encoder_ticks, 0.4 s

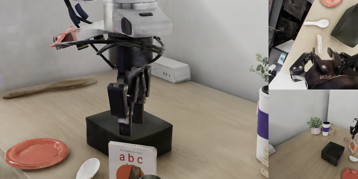R joints 8 4 -11 -137 1 142 55, 497 -34 145, 0 0 -100, 86 50 0, 53. Camera 103 -537 426, 59 74 -32, 78 -62 0
2133,2098,1920,486,2056,3665,2669,53

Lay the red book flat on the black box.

2125,2170,1931,488,2081,3731,2603,53
